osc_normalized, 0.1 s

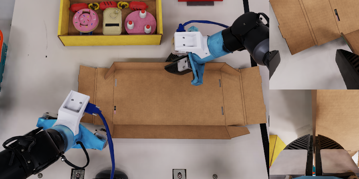R 380 -128 180, -3 61 -79, -100 1 4, 2. L 198 115 193, 29 -10 -95, -35 -94 0, 95. Camera 122 -29 834, 27 1 -96, 0 -100 -1

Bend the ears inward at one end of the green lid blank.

[-0.002, -0.001, 0.000, 0.000, 0.005, -0.003, 1.00, -0.008, 0.003, -0.005, -0.049, 0.000, -0.076, -0.99]
